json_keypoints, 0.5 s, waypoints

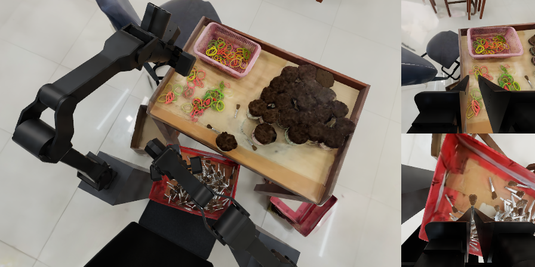R 132 104 51, -1 -4 -100, 58 -81 3, 2. L 450 259 307, 59 -8 -80, -12 -99 1, 17. Camera 106 10 921, 22 9 -97, 44 -90 1
{"right": {"points": [132.5, 109.3, 171.1, 125.2, 113.3, 50.9, 138.2, 95.2, 51.6]}, "left": {"points": [378.4, 267.8, 403.3, 447.5, 240.3, 307.4, 451.8, 276.7, 307.1]}}

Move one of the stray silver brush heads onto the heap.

{"right": {"points": [147.8, -17.4, 175.5, 140.2, -16.2, 55.3, 154.4, -30.2, 56.0]}, "left": {"points": [378.4, 267.6, 403.4, 447.5, 240.0, 307.4, 451.9, 277.1, 307.2]}}
